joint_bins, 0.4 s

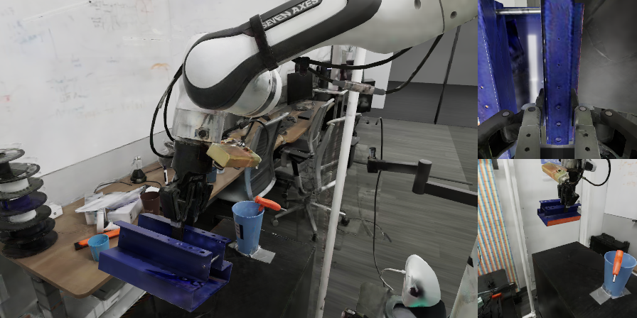R joints -14 -6 24 -124 24 120 -4, 506 167 250, -1 33 -94, 3 -94 -33, 27. Camera 192 527 581, 45 -81 -37, -88 -48 0

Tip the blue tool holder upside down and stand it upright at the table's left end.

129 156 137 106 60 168 168 1
